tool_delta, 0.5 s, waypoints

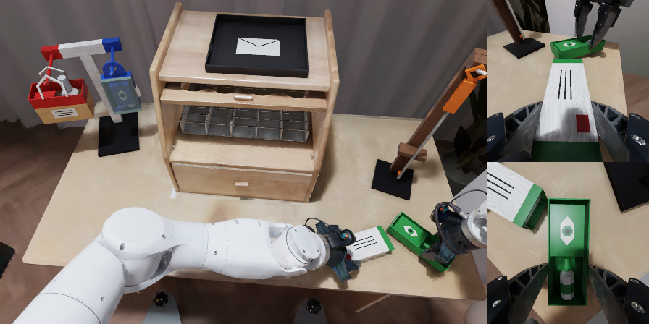R 484 791 270, -13 98 13, 70 0 72, 60. L 279 799 264, 73 64 22, 29 0 -96, 66. Camera 821, 0 83 56, 100 0 0

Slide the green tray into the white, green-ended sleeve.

R513529480510501438489 L500500500500500500489
